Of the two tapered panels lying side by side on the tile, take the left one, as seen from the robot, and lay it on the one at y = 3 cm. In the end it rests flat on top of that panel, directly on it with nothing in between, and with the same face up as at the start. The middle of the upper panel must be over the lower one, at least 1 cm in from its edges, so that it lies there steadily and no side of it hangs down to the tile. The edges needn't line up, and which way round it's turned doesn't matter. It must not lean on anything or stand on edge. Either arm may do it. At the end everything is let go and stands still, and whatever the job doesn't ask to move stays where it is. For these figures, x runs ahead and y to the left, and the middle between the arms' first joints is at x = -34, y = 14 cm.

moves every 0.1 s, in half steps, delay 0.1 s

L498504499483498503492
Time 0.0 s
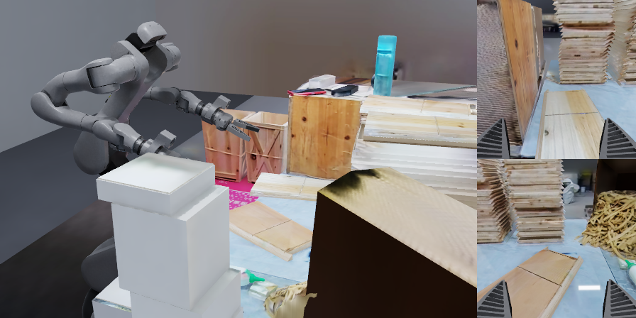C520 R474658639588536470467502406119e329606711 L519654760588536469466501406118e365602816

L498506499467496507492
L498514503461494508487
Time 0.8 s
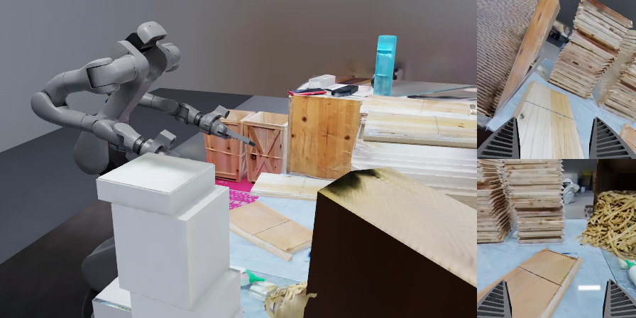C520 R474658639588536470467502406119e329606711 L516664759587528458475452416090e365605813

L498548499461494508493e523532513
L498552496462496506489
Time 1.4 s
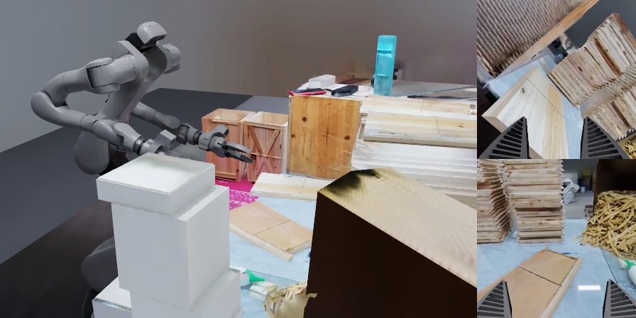C520 R474658639588536470467502406119e329606711 L515680759588517455485420442067e371616812

L506560494461496508495
L508556496462496506500
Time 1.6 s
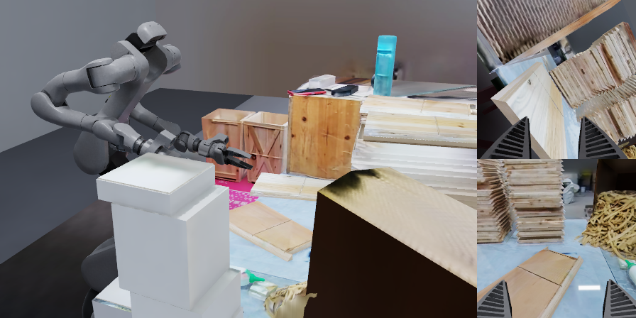C520 R474658639588536470467502406119e329606711 L515686759588513455489412454062e374620812

L507554493467496507500
L507540493477498506500
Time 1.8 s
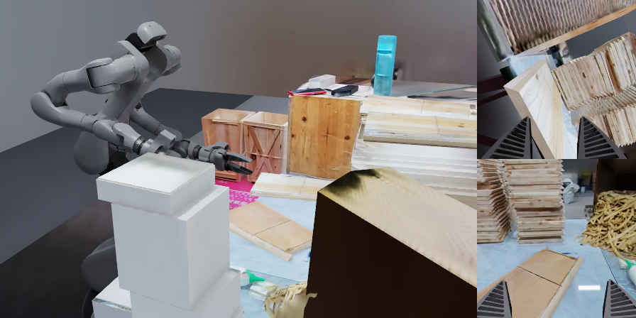C520 R474658639588536470467502406119e329606711 L515691759589509455492407465060e378624812

L507530493481498504500
L508526496482498502500
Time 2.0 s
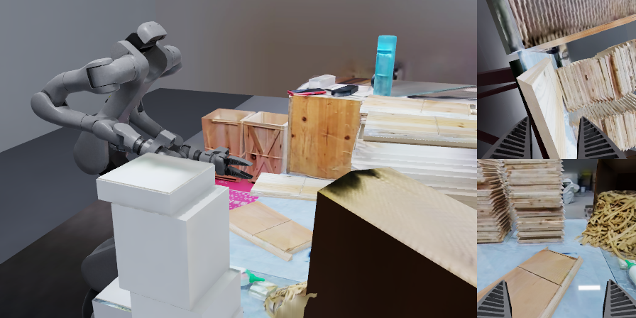C520 R474658639588536470467502406119e329606711 L516695758589507455494404472060e380628811

L507524497483498503500
L505518496486498503500
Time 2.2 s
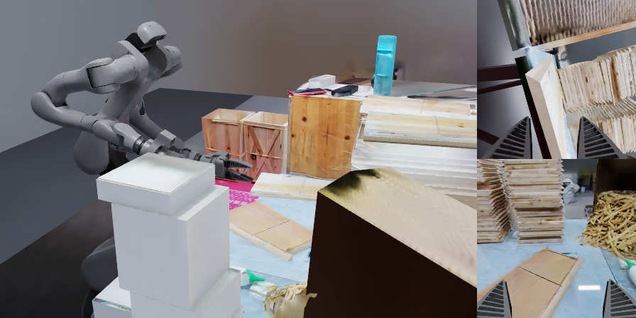C520 R474658639588536470467502406119e329606711 L516698758589505455495403478060e382630810

L504514498489500502500
L504512498489500502500
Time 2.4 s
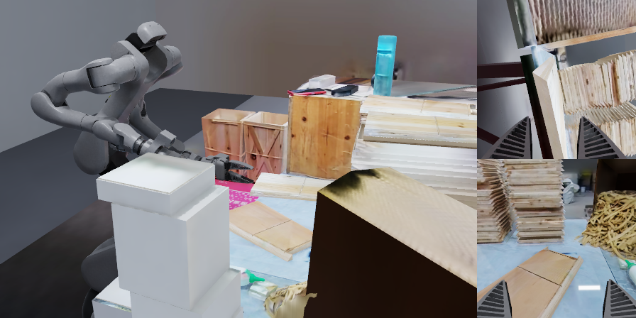C520 R474658639588536470467502406119e329606711 L517700758590504456496402482060e384631809

L504510498484498502500
L504510498479498503500
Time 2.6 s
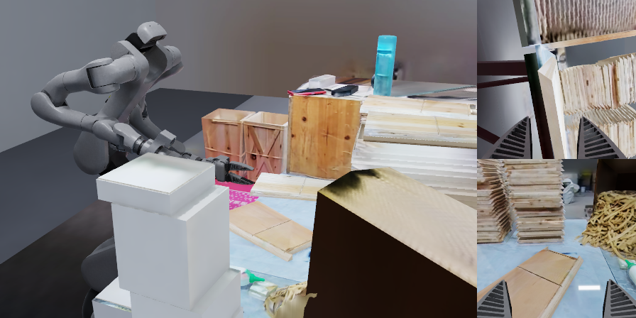C520 R474658639588536470467502406119e329606711 L517701758590503456497401486060e385633809

L504512498477498506500
L504508498482498505500
